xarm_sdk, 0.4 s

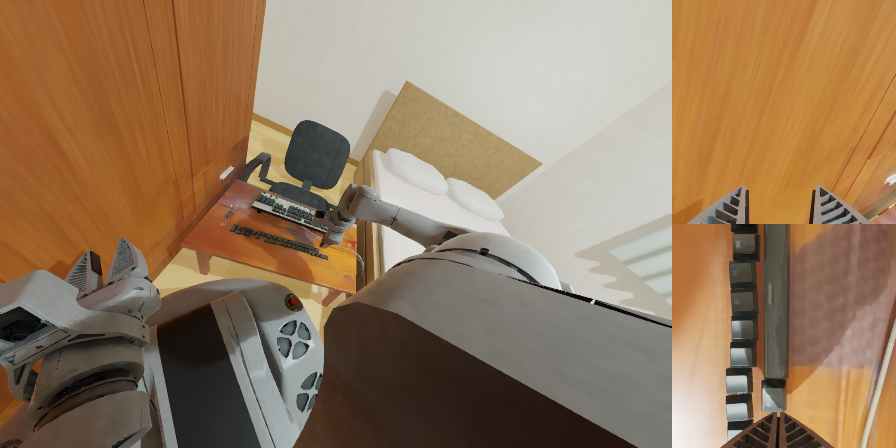R 307 -484 47, 10 -9 -99, 74 -65 13, 0. L 341 67 286, 93 -2 -36, 10 -95 30, 35. Base. Head -43 54. Camera 43 -22 687, 37 -64 -67, -56 -73 39
right.set_servo_cartesian([307.3, -484.4, 47.4, 172.4, 0.1, 48.7])
right.set_gripper_position(0)
left.set_servo_cartesian([341.3, 67.1, 285.7, 140.0, -62.2, 42.4])
left.set_gripper_position(247)
base.move(0.0, 0.0, 0.0)
head.move(-43.3, 54.4)

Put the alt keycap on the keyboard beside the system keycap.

right.set_servo_cartesian([309.0, -476.4, 36.2, 172.2, -0.3, 49.6])
left.set_servo_cartesian([341.3, 67.1, 285.9, 140.1, -62.1, 42.3])
left.set_gripper_position(254)
head.move(-43.3, 54.3)
